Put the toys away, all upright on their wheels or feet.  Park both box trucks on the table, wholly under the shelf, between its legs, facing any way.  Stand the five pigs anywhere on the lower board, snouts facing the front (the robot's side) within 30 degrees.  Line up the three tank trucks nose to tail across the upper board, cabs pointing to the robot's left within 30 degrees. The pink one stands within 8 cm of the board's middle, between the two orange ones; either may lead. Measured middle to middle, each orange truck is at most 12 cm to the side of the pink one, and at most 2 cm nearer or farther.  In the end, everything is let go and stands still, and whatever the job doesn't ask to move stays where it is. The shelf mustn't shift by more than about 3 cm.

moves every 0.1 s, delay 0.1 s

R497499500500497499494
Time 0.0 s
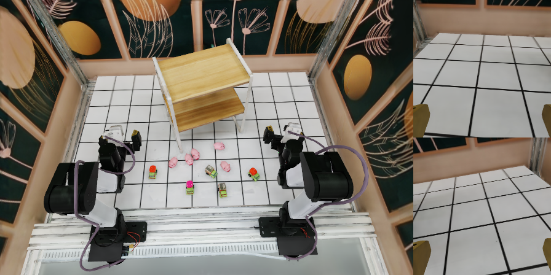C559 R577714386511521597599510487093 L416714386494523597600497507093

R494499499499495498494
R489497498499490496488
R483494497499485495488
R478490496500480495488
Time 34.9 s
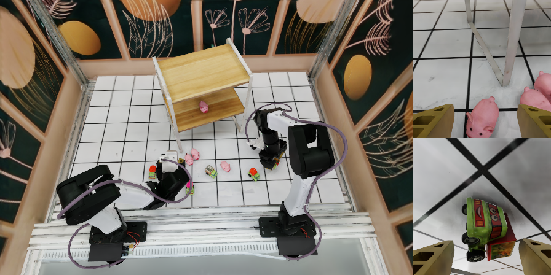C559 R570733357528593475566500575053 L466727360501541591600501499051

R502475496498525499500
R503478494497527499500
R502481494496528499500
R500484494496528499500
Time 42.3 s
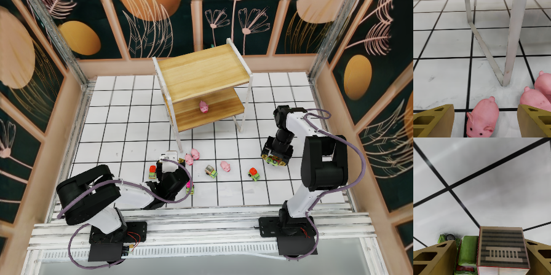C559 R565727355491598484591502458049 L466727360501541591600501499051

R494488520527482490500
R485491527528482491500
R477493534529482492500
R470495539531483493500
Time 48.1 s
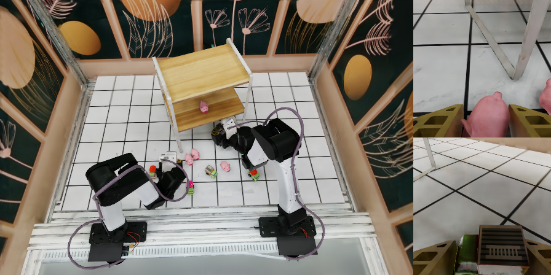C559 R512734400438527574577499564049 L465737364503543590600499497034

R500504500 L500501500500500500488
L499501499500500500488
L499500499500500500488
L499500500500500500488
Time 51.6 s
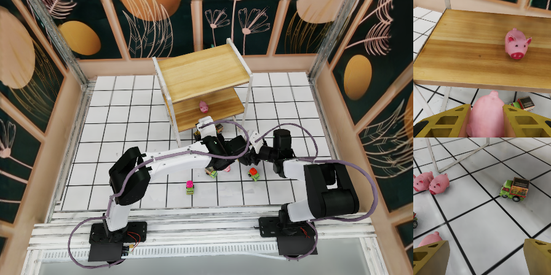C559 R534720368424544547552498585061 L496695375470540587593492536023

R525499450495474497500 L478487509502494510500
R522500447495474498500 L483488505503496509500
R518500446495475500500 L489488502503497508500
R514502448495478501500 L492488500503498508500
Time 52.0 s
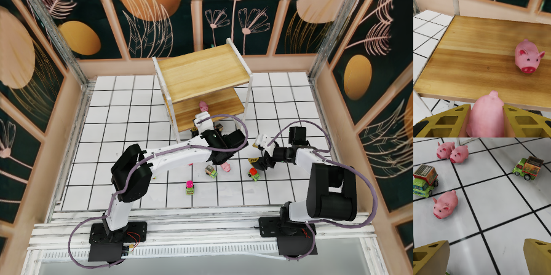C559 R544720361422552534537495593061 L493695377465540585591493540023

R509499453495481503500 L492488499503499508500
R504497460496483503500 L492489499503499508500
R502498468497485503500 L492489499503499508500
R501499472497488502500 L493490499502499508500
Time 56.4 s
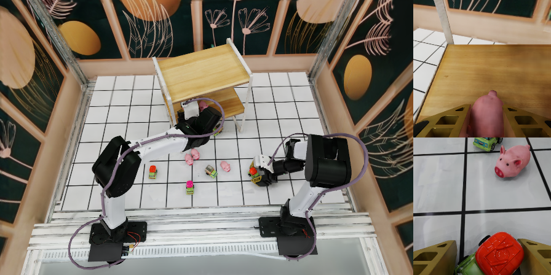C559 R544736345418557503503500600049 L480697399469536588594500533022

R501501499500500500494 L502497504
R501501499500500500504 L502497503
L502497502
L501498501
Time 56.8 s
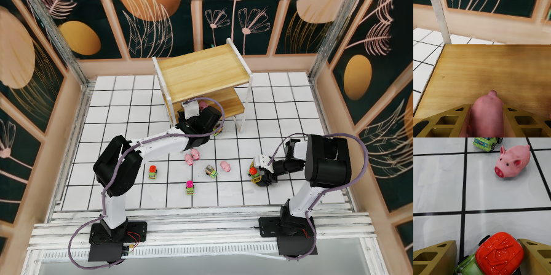C559 R544736345418557503503500600049 L481697400469536588594500533022

R500493499 L501498500500500500527
R500484499 L500499500500500500527
R500477499499505500500 L500499500500500500516
R501471501500510501500
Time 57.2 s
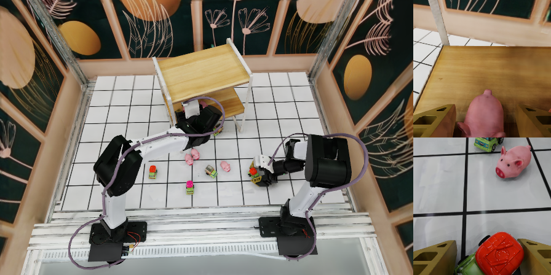C559 R544735345418557503503500600049 L481697400470536588594499533048

R501472502500516502500 L498499490
R501477499497520504500 L498498482
R502481502497523505500 L502497470
R503481508500524505500 L504495460
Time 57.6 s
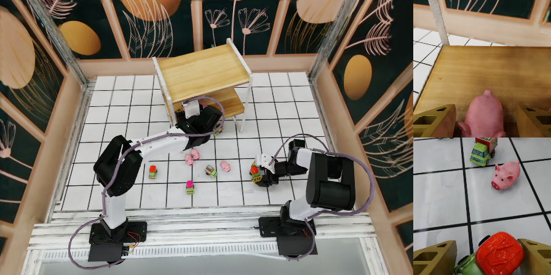C559 R544729343418557512513499599049 L481697400470536588594498533048

R503479513502525505500 L507490451
R502477515502526505500 L505484448501498502500
R502481516502520504500 L495483462502496502500
R501479517502520504500 L495477464503497501500
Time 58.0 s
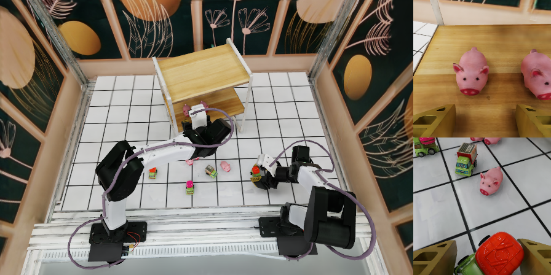C559 R544725343422554532538501592049 L489699388473538589596500529048

R500479517502520503500 L498471463503498501500
R499479515503518501500 L498469465503498501500
R498471521504522501500 L502472468502506500500
R496465525503526501500 L499479473501512501500
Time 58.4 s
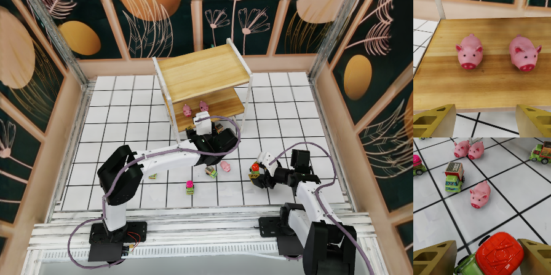C559 R542720344426551543552502586049 L493696379475538589596499527048

R493458528504529502500 L494488478500516501500
R493453532504531503500 L498494483500519500500
R498452535505531503500 L504497487500518499500
R499443540508532503500 L503500488499519499500
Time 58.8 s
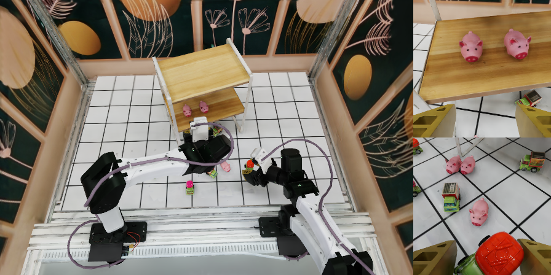C559 R537714345432552551562503579049 L491694374485539591599501516048

R498433543513532504500 L500501488499520498500
R496431542514531505500 L495502487499520497500
R496430542514532505500 L486504487499519497500
R496427542515533506500 L478506489499518496500
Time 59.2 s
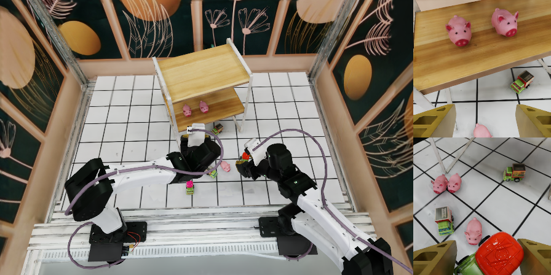C559 R531705351445556562576503564049 L490699370502543590600503496048

R501436535515527507500 L483503492499514497500
R502438532515526508500 L485502492500514496500
R502438530514526508500 L483503492500513496500
R493429530515526508500 L470511489499513497500
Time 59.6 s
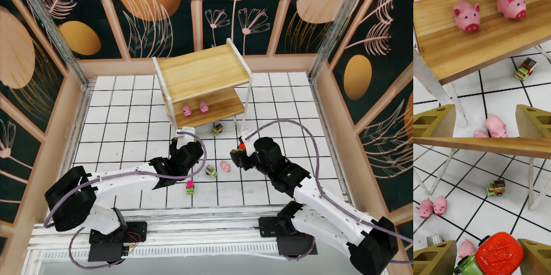C559 R528697357459555573587499550049 L483703368513546588599502484048

R492425530515527509500 L465512489499512497500
R495427529514529508500 L467510489500512496500
R498428528513531508500 L469510489500512496500
R499432525512530507500 L472509489501512496500
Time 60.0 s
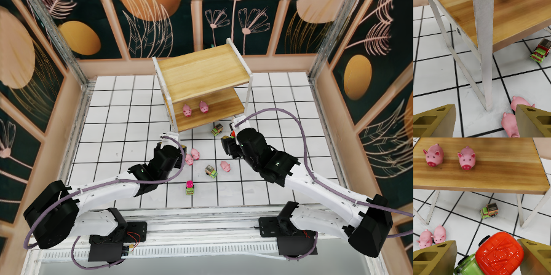C559 R521684363471551581594497535049 L469709366519550585597502477048

R500434523512529507500 L476508490501511497500
R501435522512529506500 L480507490501511497500
R501438520512528506500 L485506490501510497500
R501438519512529506500 L488505490502510497500
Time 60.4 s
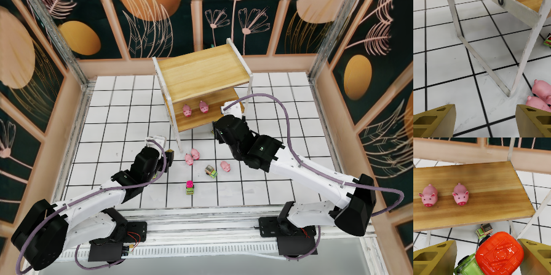C559 R515670370488547587599497516049 L458713364524552582596500472048

R502440518511529505500 L492504491502509497500
R504444516511527504500 L495503492502508498500
R509450514511526503500 L500500493502507498500
R514457511510525502500 L504499494502506498500
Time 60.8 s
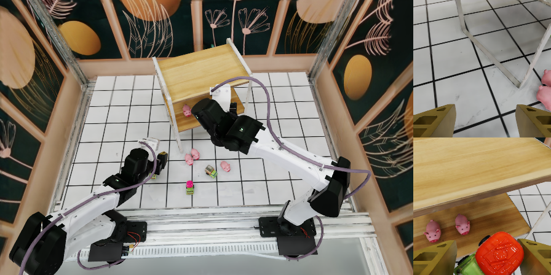C559 R510658376504543590600498496049 L453715363527552581595500469048

R514461510510523501500 L504499494502504497500
R514466507510520501500 L503500495502503498500
R517471506509518500500 L502500495502503498500
R519474506509517500500 L502499495502503498500
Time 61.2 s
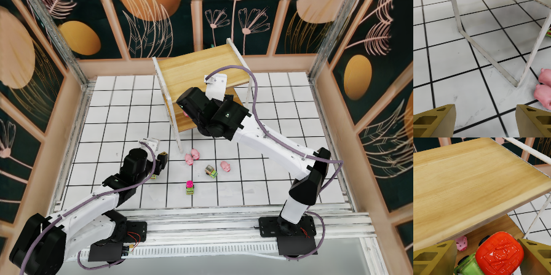C559 R509652380518542589598498481049 L453715363529552580594500466048

R519474507510516501500 L502498496502502497500
R519476508510516500500 L501496499502501498500
R518476507510513500500 L501497500
R519476508511513500500
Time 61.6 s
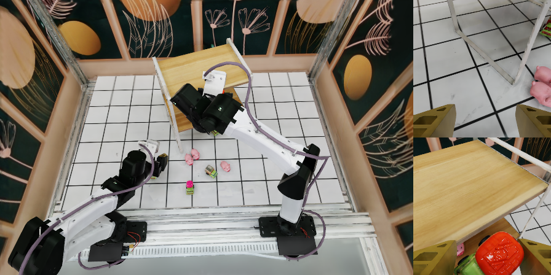C559 R509651381525542587596498474049 L454715362531551580593499464048

R520476509511514500500
R518475509511513501500
R516476507511511501500
R517479503510509499500
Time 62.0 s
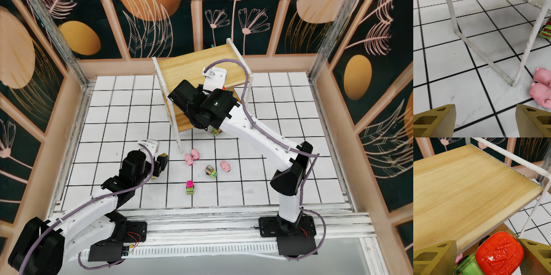C559 R510651384530541586595498467049 L454715362532550580593498464048

R516477502510508500500
R515477503510508500500
R514477503510508500500
R512479503510507500500
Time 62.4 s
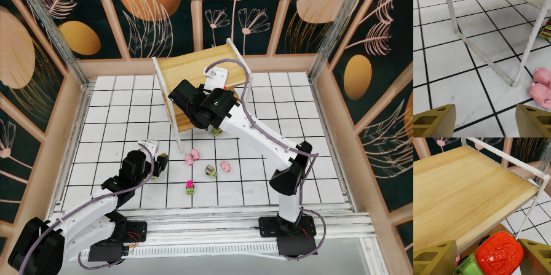C559 R512650384532540586594499465049 L454715362532550580593498464048

R509486502507505499500
R506492501505503498500
R504494501503502499500
R502497501
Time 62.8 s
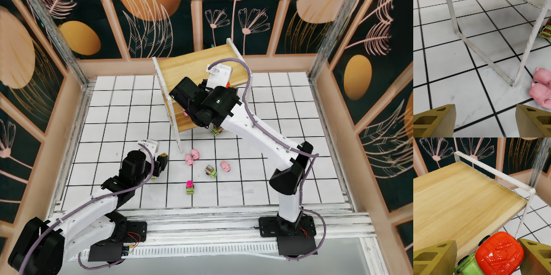C559 R514646384536535586592500461049 L454715362532550580593498464048

hold
hold
hold
hold
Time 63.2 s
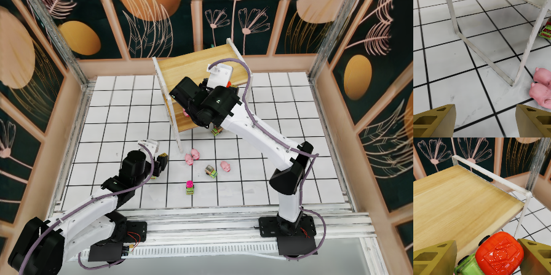C559 R515645384538534586592500460049 L454715362532550580593498464048

R503502510498499501500
R508504521496498502500
R513507531494498502500
R513511536492495502500
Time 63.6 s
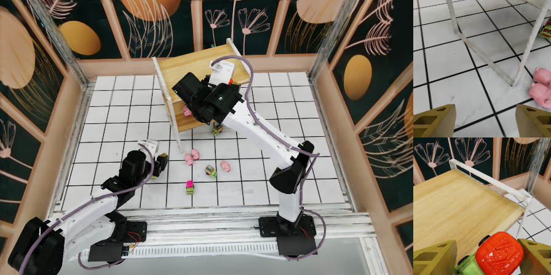C559 R516645387539533586591502458049 L454715362532550580593498464048

R508510535493494502500
R503511534494492502500
R499510530495492501500
R496513529496492501500
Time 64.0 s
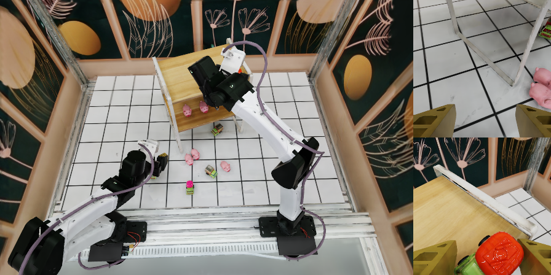C559 R525646399540538583590502456049 L454715362532550580593498464048

R493516524496493500500
R491521520496493500500
R488519514496493499500
R488516509496494500500
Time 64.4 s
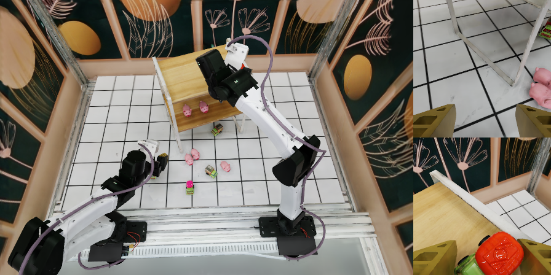C559 R527648405539539584590502457049 L454715362532550580593498464048

R488509506498494501500
R489508505498495501500
R490509504498495500500
R490509504497495500500
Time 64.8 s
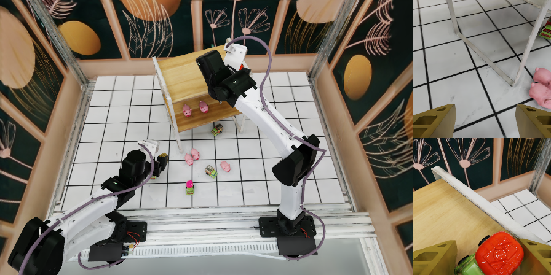C559 R526649406538539584591502458049 L454715362532550580593498464048

R492508503497496500517
R494505502498497500517
R496503501499498500512
R498501501
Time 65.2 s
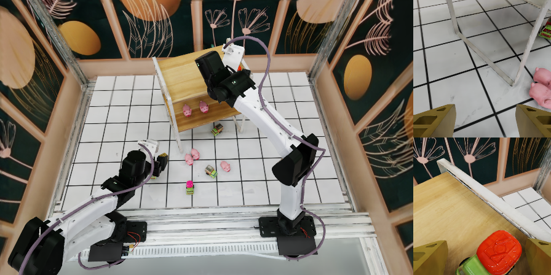C559 R525651407535541584592501462064 L454715362532550580593498464048

hold
hold
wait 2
R501500491
R501499482
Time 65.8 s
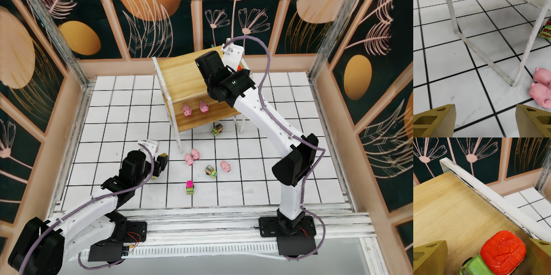C559 R524651407534541585593501463065 L454715362532550580593498464048

R497494471
R494482461502501502500
R490478452502496501500
R492474448502493501500
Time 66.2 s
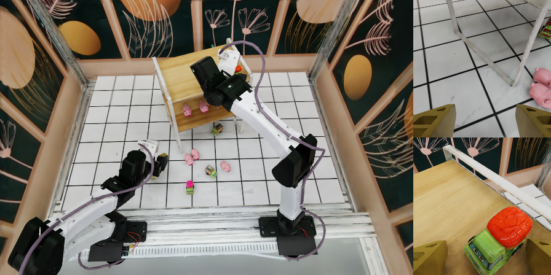C559 R520654403533542584593499464065 L454715362532550580593498464048

R497472452502489501500
R502471459503486502500
R501479464503482502500
R494486468503478502500
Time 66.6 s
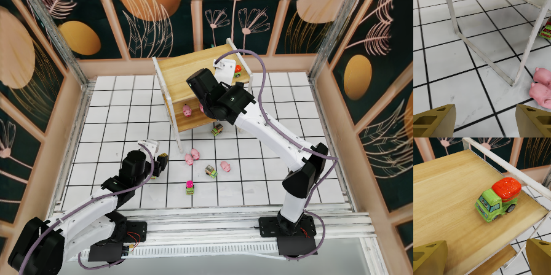C559 R517651390523543587597498476065 L454715362532550580593498464048

R486497467503475503500
R480504467504473504500
R483500475504480505500
R482500477505481507500
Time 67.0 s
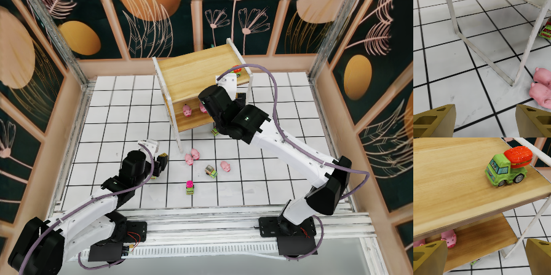C559 R516655382507545589600495495065 L454715362532550580593498464048

R481502477505482508500
R482511472504481507500
R481511471505480507500
R479509472505480508500
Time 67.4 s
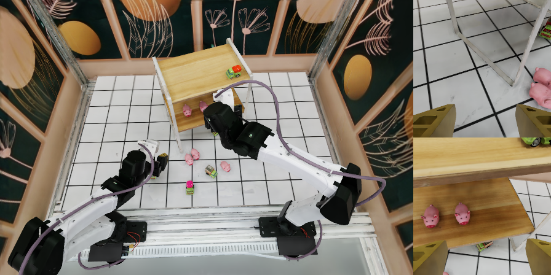C559 R511666374490546588599494514065 L454715362532550580593498464048

R478510472505480508500
R482497480505485509500
R482498480505485509500
R482501478505484509500
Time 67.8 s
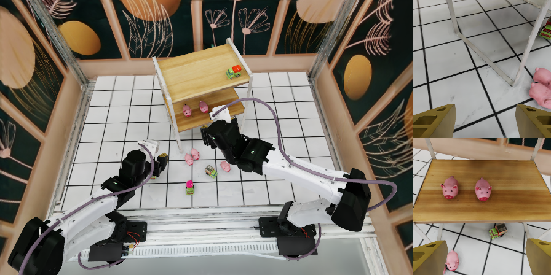C559 R508676368477547585596494529065 L454715362532550580593498464048

R481510473505481508500
R480513471504480508500
R478511471504480509500
R477509471504479509500
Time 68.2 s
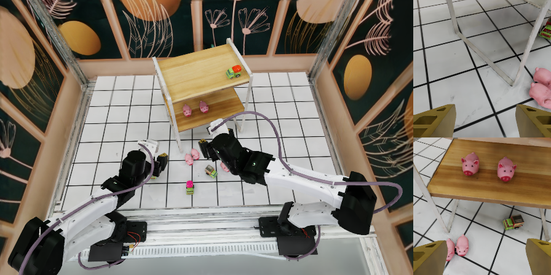C559 R504688361463548580590495544065 L454715362532550580593498464048

R476508471505479510500
R477509471504479510500
R476508470504479510500
R475507470504479510500
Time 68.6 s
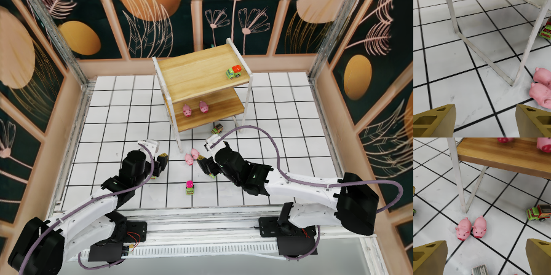C559 R500700352450549571580495560065 L454715362532550580593498464048

R474507470504479511500
R474509470504479510500
R478501479504484509500
R478503479503483509500
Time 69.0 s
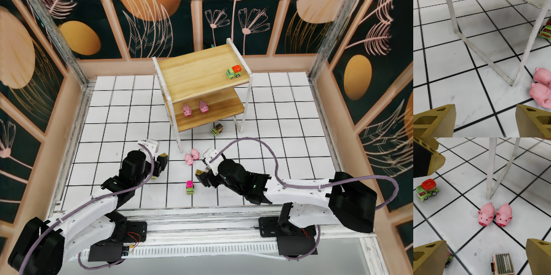C559 R497710344438549561569496573065 L454715362532550580593498464048

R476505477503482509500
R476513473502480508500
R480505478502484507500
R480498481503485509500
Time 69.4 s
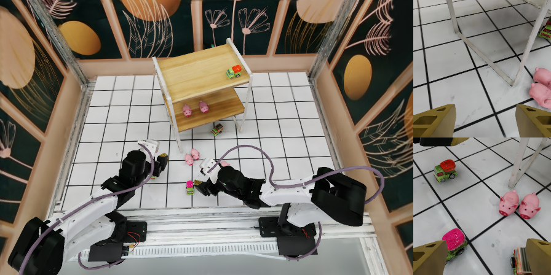C559 R494719339430550551558497581065 L454715362532550580593498464048

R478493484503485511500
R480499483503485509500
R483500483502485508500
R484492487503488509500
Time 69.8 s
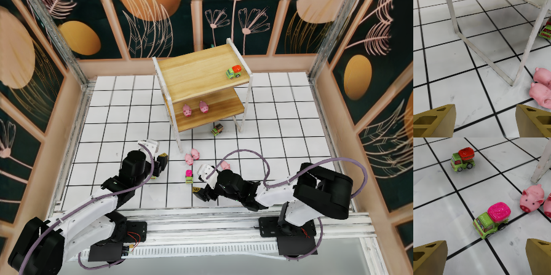C559 R491725335424549543548498587065 L454715362532550580593498464048

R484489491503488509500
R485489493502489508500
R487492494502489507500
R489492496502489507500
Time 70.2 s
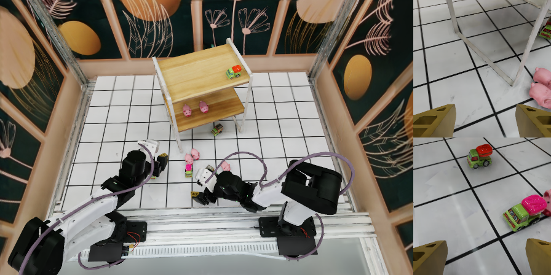C559 R488727333420548536541499591065 L454715362532550580593498464048

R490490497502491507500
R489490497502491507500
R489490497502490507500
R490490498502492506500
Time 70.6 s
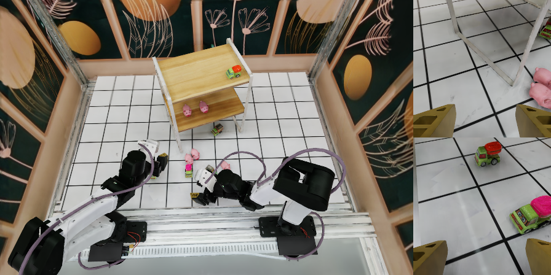C559 R487729332417547530534499594065 L454715362532550580593498464048

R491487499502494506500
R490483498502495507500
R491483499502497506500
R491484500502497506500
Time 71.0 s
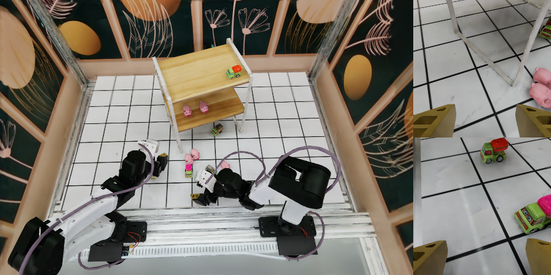C559 R487730331416547527530500595065 L454715362532550580593498464048

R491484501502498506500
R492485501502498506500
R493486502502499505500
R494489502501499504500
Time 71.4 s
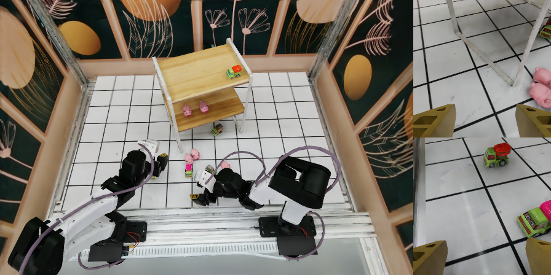C559 R486729331415545525528500596065 L454715362532550580593498464048

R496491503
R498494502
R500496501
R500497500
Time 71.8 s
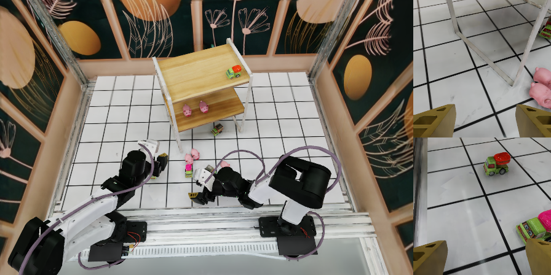C559 R485727332413543525528500596065 L454715362532550580593498464048

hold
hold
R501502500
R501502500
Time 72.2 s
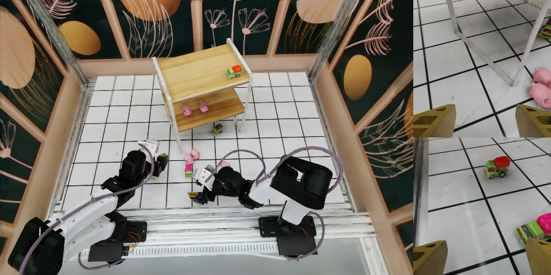C559 R485726332413542525528500596065 L454715362532550580593498464048

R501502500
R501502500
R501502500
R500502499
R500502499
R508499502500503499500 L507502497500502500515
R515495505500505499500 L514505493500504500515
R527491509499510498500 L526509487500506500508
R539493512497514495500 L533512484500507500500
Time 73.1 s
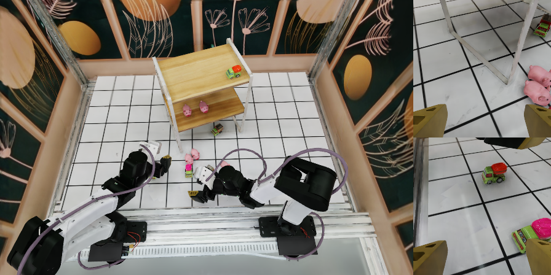C559 R485723332412540526528499596065 L456715361534551579592498462063

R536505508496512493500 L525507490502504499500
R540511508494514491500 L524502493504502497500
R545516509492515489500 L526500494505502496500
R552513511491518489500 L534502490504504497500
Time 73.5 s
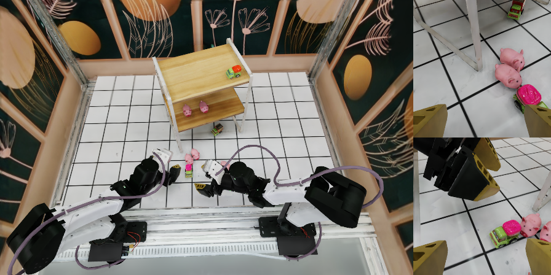C559 R493714336414536536538497593065 L467721353542554573587499450063

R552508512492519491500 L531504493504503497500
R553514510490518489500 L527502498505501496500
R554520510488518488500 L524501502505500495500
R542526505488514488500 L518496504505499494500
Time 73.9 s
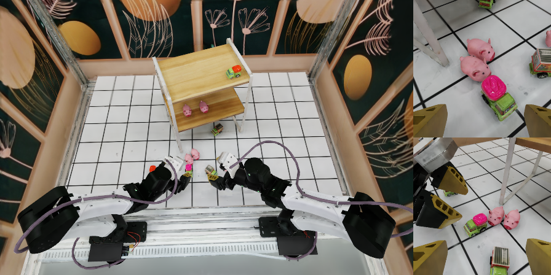C559 R507706342421536550552497585065 L476726348547556568582500443063

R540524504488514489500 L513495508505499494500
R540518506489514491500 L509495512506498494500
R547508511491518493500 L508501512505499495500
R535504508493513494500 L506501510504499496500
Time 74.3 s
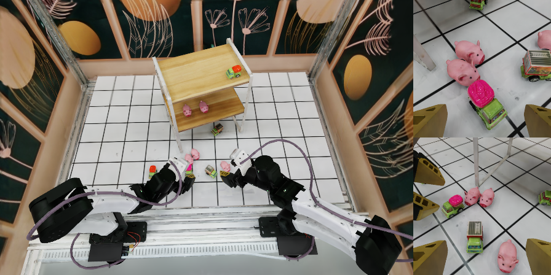C559 R519708345431543558564499577065 L480728348549554568581499441063

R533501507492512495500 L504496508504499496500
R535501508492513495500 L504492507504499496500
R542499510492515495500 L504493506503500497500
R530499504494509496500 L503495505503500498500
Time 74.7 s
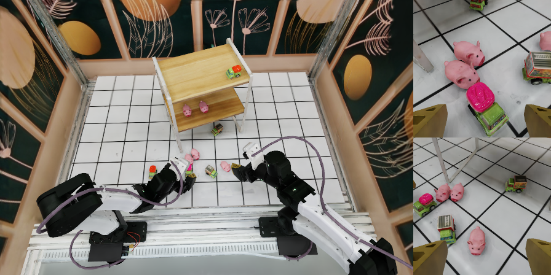C559 R531706350443547568576500564065 L480729349550553569581499442063

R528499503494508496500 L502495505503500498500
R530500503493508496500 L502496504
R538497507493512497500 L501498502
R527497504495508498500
